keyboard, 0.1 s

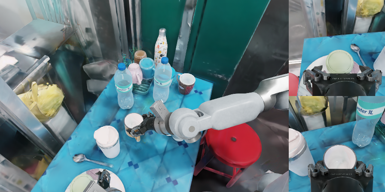R -45 702 411, -58 70 42, 62 5 79, 83. L -196 682 151, -57 74 37, 52 -4 86, 102. Camera 780, 0 78 63, 100 0 0

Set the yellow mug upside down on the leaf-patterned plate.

R> r11 s3 k3 j4 x41 L> d8 r7 w2 i3 l4
